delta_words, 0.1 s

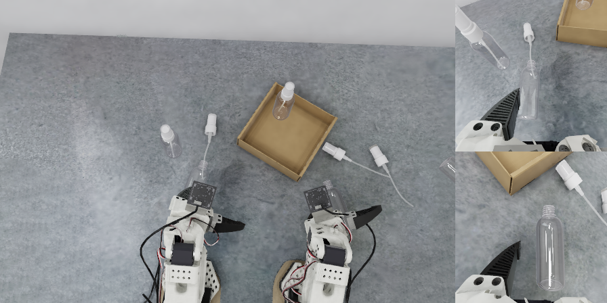R 194 805 129, 9 82 57, 93 -27 24, 113. L -50 757 150, 7 67 74, 95 17 -24, 113. Camera 848, 0 96 29, 100 -1 0

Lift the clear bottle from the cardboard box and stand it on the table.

R left 5 up 10 away 14 tipaway 2 tipleft 1 close 14
